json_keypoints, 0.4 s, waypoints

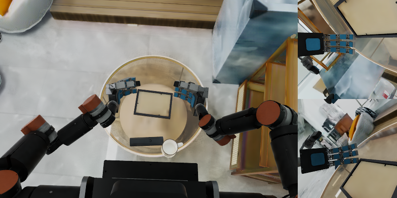R 552 -117 160, 21 98 7, -16 -4 99, 141, tips -101 -34 149, -163 -199 128, -134 -218 126, -106 -238 122. L 555 80 154, 15 -99 -2, 29 6 -96, 145, tips -104 36 147, -158 206 126, -127 221 126, -95 235 127. Camera 57 -5 1236, 37 2 -93, 3 -100 -1
{"right": {"points": [527.0, -233.7, 151.6, 565.0, -113.8, 80.6, 539.0, -119.5, 239.3], "thumb": [-101.4, -33.6, 149.5], "index": [-162.9, -199.2, 128.0], "middle": [-133.7, -217.5, 125.8], "ring": [-105.9, -237.6, 122.1]}, "left": {"points": [537.0, 199.0, 156.4, 578.9, 85.8, 75.2, 531.7, 75.2, 232.6], "thumb": [-104.0, 35.7, 147.1], "index": [-157.7, 205.8, 126.2], "middle": [-126.7, 221.3, 126.4], "ring": [-94.8, 234.9, 126.6]}}

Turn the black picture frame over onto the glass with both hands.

{"right": {"points": [527.0, -233.6, 151.5, 565.0, -113.6, 80.2, 538.9, -119.4, 239.5], "thumb": [-101.5, -33.8, 149.5], "index": [-162.8, -199.2, 128.0], "middle": [-133.2, -216.8, 126.3], "ring": [-106.4, -238.5, 121.4]}, "left": {"points": [537.0, 194.9, 156.1, 578.8, 81.6, 74.9, 531.7, 71.0, 232.1], "thumb": [-104.5, 35.4, 147.1], "middle": [-126.8, 221.5, 126.3], "ring": [-95.1, 235.3, 126.3]}}
